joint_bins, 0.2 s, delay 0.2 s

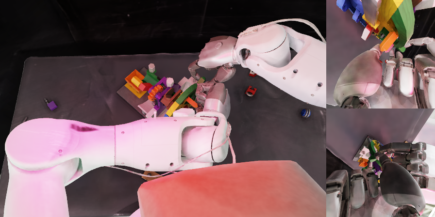R joints 96 -35 -12 77 -104 18 25, 505 -53 188, -8 12 -99, -72 -69 -2, 21, tips -45 -79 197, -43 -107 196, -25 -78 97, -5 -81 91, 14 -87 81. L joints 77 -19 -8 103 -138 45 -39, 463 -49 169, 65 33 -68, 68 -66 32, 9, tips -41 85 192, -42 103 192, -27 76 99, -5 79 94, 13 84 84. Camera 175 75 803, 37 -1 -93, -3 -100 0

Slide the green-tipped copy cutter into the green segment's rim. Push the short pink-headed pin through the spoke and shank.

134 126 131 131 132 136 130 73 128 128 128 128 128 128 128 128 128 128 128 128 128 128 128 128 128 128 128 128 128 128 0 128 128 128 128 128 128 128 128 128 128 128 128 128 128 128
